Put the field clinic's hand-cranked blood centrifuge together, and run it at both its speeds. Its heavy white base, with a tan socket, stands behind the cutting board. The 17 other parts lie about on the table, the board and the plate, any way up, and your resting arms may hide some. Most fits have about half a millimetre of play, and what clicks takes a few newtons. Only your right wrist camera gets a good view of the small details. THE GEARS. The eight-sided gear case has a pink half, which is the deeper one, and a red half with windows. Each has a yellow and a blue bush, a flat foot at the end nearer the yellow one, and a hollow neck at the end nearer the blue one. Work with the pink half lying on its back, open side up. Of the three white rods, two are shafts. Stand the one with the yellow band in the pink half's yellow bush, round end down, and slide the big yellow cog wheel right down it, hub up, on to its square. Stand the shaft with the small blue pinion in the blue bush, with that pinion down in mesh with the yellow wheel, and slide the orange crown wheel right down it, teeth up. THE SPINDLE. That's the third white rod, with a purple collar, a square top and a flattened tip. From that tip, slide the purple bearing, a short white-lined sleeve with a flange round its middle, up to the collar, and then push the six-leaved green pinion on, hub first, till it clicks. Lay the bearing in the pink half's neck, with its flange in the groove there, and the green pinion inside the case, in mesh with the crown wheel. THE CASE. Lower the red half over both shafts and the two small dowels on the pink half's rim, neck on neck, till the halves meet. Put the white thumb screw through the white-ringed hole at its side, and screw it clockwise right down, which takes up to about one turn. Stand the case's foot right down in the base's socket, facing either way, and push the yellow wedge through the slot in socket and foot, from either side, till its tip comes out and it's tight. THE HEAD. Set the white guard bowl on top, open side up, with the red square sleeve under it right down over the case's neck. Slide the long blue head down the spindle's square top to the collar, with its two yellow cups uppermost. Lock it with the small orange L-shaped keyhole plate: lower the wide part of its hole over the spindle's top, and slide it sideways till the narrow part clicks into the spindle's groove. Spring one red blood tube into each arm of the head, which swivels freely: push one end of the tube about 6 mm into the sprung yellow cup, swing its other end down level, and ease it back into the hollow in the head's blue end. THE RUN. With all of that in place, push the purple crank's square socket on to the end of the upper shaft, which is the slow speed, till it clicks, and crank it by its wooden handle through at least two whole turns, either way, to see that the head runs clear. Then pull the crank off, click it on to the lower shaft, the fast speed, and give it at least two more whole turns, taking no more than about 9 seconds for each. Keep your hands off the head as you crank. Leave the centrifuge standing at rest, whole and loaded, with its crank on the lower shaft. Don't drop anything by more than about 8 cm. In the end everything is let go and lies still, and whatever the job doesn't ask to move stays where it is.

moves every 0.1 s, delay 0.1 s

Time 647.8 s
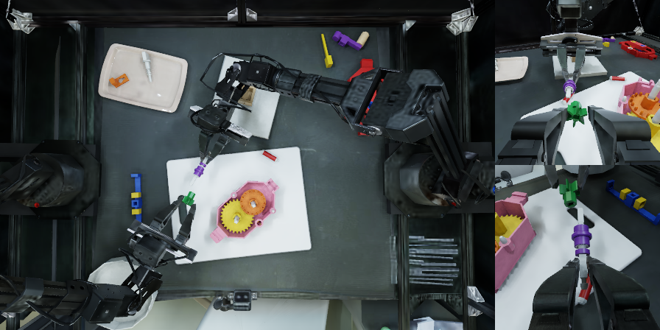C588 R476659256458533416412505546006 L468651235544534583411505546023

L496505507504499502490
L496506508504499502490
L496506507504499502490
L496506507504499502490
L495506507504499502490
L495506507504499502490
L495506507504499502490
L495506507504499502490
L495506507504499502490
L495505508504499500490
L495505508503499498490
L495502506501499494490
L495501505500499491490
L495499504499500489490
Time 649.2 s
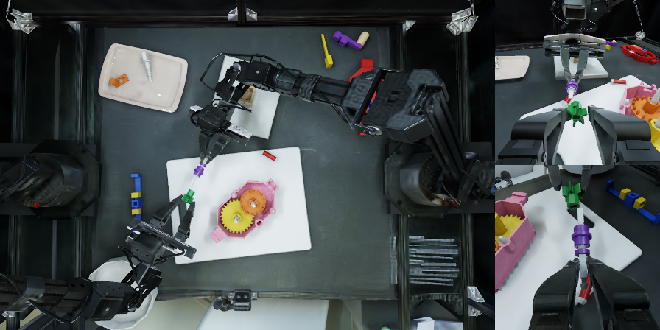C588 R476659256458533416412505546006 L467651236545532584411510544023

L495498503499500489490
L495497502499500492490
L497497502500500494490
L499497502501500496490
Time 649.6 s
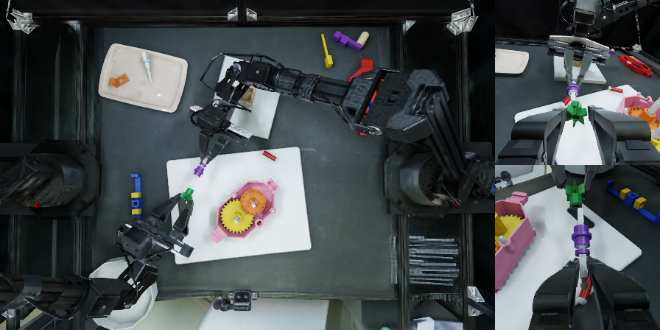C588 R476659256458533416412505546006 L466651237547529583412523541023

L499498502
L499499502
L499499502501500500490
L498499502
